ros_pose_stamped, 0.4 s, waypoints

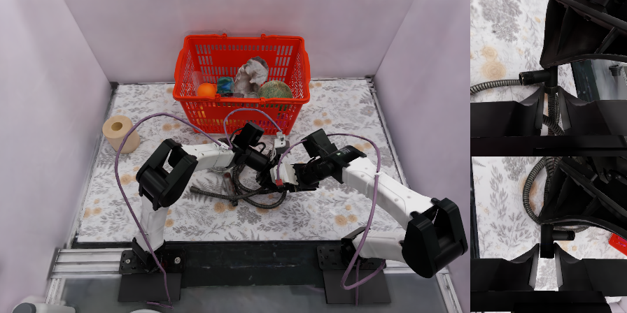R 211 -147 104, 10 52 -85, 96 17 21, 26. L 215 -104 85, -38 -85 -38, -85 15 51, 23. Camera -185 28 947, 51 1 -86, -1 -100 -3
right_pose: {position: {x: 0.2105, y: -0.1474, z: 0.1044}, orientation: {x: -0.598, y: -0.754, z: -0.242, w: 0.127}}
right_gripper: {position: 0.0257}
left_pose: {position: {x: 0.2148, y: -0.1038, z: 0.0848}, orientation: {x: 0.632, y: -0.537, z: 0.158, w: 0.536}}
left_gripper: {position: 0.0233}

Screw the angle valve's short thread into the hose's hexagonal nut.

right_pose: {position: {x: 0.2036, y: -0.1588, z: 0.1116}, orientation: {x: -0.623, y: -0.735, z: -0.214, w: 0.165}}
right_gripper: {position: 0.0000}
left_pose: {position: {x: 0.2105, y: -0.1104, z: 0.0907}, orientation: {x: 0.624, y: -0.548, z: 0.182, w: 0.526}}
left_gripper: {position: 0.0000}
